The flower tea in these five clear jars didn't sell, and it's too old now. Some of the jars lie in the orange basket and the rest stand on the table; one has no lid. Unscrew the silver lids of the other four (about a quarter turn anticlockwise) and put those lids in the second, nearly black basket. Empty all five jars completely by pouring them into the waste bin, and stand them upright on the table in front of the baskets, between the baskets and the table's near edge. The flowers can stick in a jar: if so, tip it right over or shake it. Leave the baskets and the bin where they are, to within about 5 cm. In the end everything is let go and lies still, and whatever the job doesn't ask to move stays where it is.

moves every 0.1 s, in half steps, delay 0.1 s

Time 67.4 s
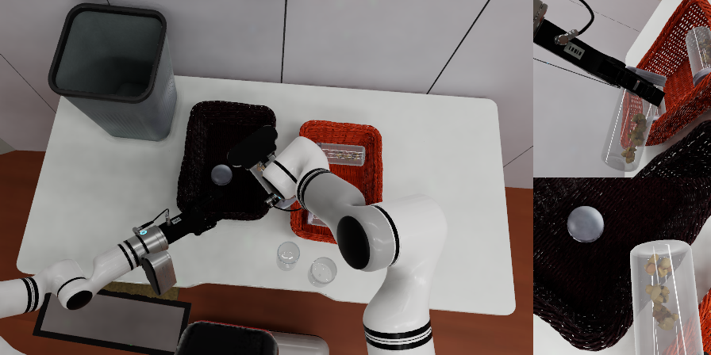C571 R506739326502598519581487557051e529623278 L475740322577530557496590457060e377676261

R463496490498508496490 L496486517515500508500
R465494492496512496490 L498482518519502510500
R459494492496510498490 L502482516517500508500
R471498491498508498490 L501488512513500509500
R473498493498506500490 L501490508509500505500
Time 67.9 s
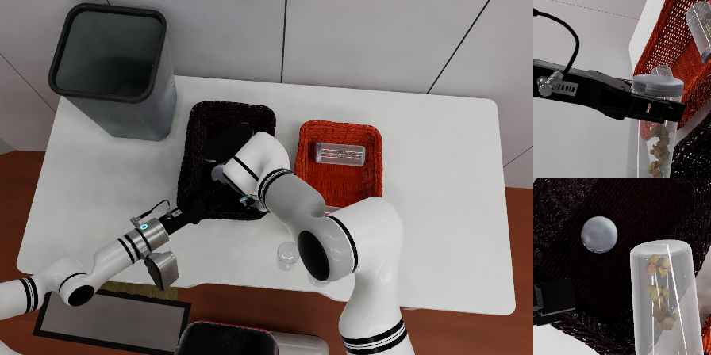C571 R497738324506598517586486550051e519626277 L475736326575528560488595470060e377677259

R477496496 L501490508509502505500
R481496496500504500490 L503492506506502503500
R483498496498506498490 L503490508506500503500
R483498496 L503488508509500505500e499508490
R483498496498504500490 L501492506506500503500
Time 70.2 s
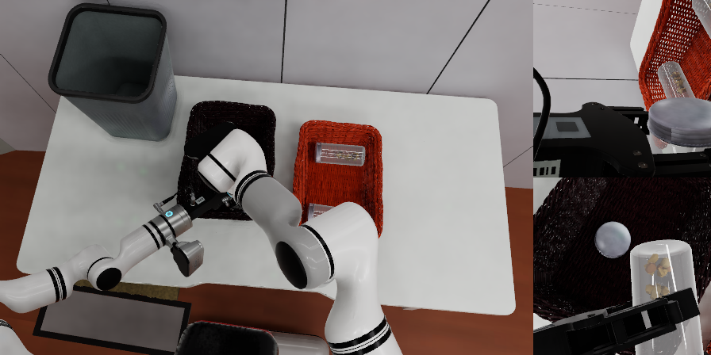C571 R491738323507599514588487545051e514629275 L487737334574527561483596478060e384686261

L510500503
L504502502500500500473
L502500502500500500473
L500500502500500500482
L500500502500500500484
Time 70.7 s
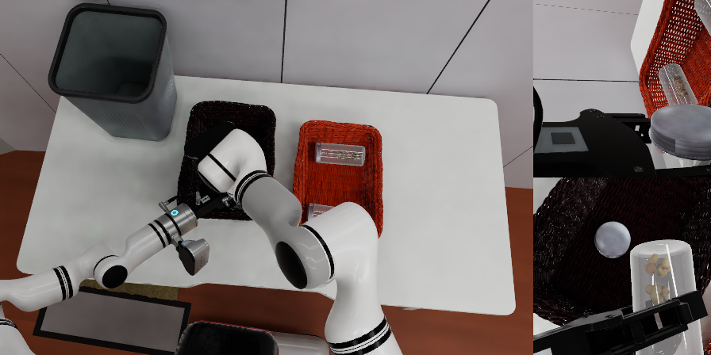C571 R491738323508599514588487545051e514629275 L488737334575527561484596478050e386688262

L500500502500500500484
L500500502500500500484
R500500500500500500514
R500500498500500500513
R500500498500500500510
hold
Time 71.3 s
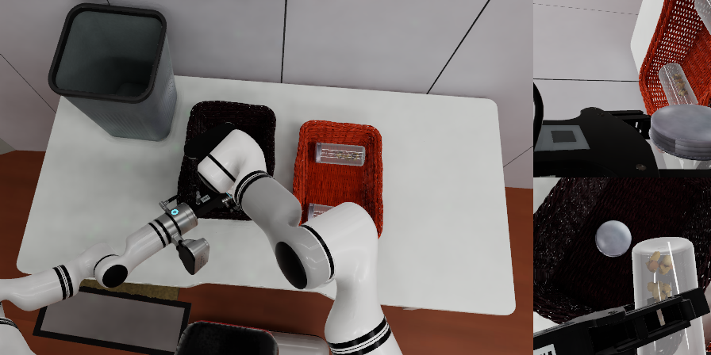C571 R491738323508599514588487545061e514628275 L488737334575527561484596477050e386688262

hold
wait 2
R498474498
R497450494502502504500
R493436495507504513500
R494438497508504519500
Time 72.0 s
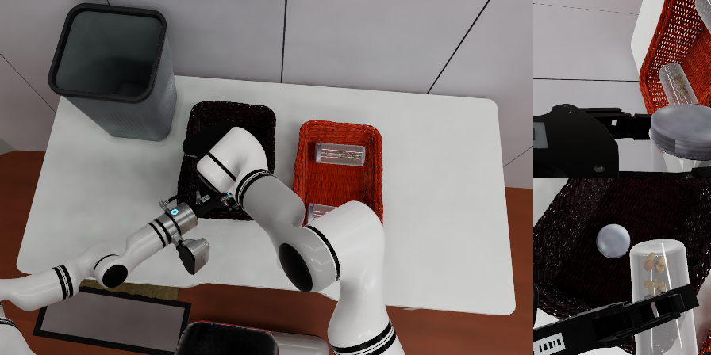C571 R491730321504599516589489544061e517622274 L488737335575527561484596477050e386688262

R494456503505502513500
R499466510508504515500 L500500498478492480490
R501470510508504519500 L500500498458486466490
R505470513508504519500 L498498502463488472490
R505480511505504513500 L498498504476490480490
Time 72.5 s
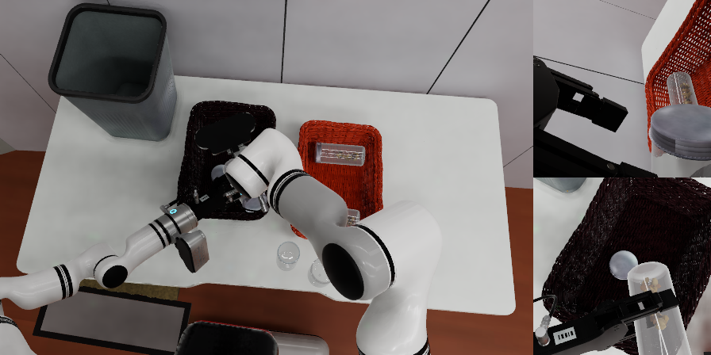C571 R490720323489597523591501541061e527610271 L488738334575527561504589455050e386687263

R505484510505504510500 L500498502478492480490
R505488510505502510500 L500500500474490479490
R507490509505502510500 L498500502478492482490
R505490510503502510500 L498500500476492480490
R505488510503502510500 L498500500480492484490
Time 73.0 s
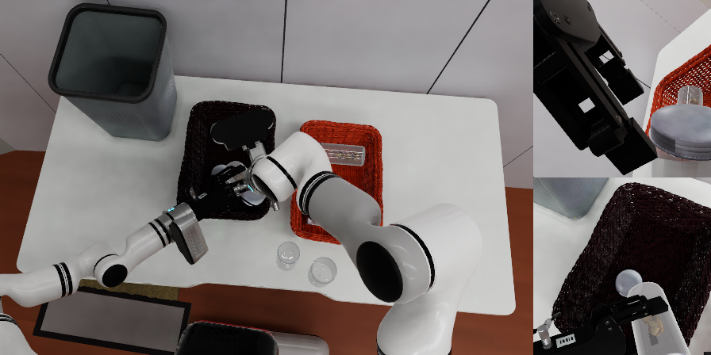C571 R491717325481594527592507539061e533607270 L488738334575527560524574437050e386686264

R505490510505504510500 L498498502480492482490
R502494504 L500498500456484463490
L498500502436476449490
L496498504463486470490
L500500500493498495490
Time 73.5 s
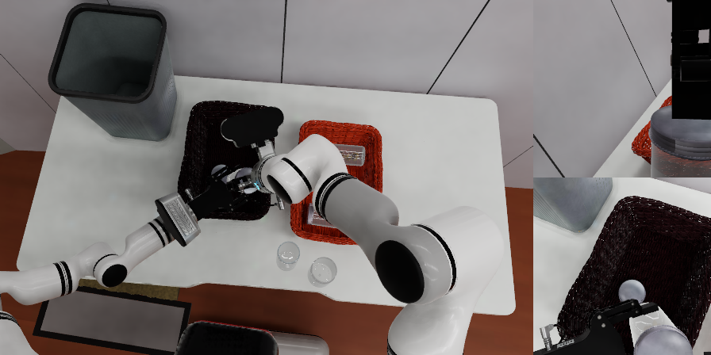C571 R491715326477593530592511538061e537606269 L488737334575526561551536422050e386685265

hold
hold
hold
R500512504
R499522506
R497532506
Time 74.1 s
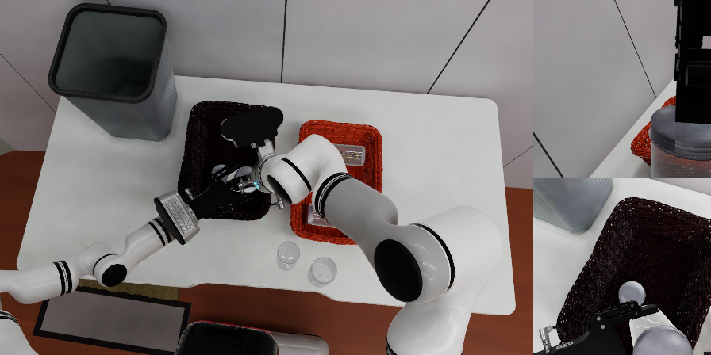C571 R491717327477593530592510538061e536607270 L488737334575526561550537422050e386685266

R495532507
R496526504
R496522504
R498514504500500500475
R500506500500500500475
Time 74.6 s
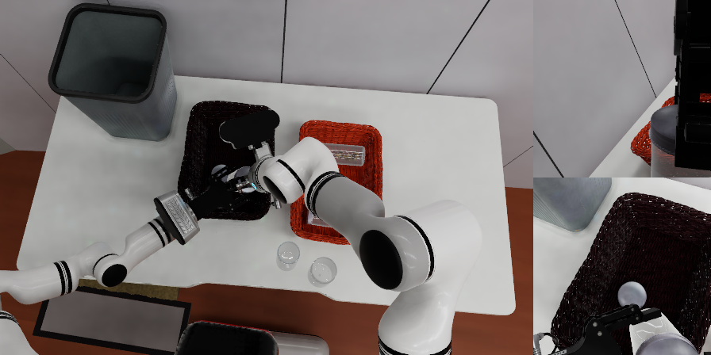C571 R490722329477593530592510538054e534610273 L488738334575527561551537422050e386685265

R502502498500500500484
R502502498500500500484
R502502500500500498484
R502502500510456485490
R502502500521412472490
